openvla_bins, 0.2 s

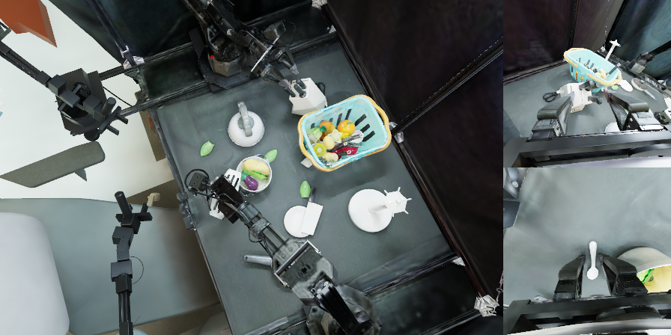R -65 107 1043, 4 25 97, 38 -90 22, 25. L 121 -279 976, 78 61 12, -47 71 -52, 60. Camera 1051, 0 -24 -97

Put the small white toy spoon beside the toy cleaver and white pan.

128 128 128 128 128 128 106 128 128 128 128 128 128 255
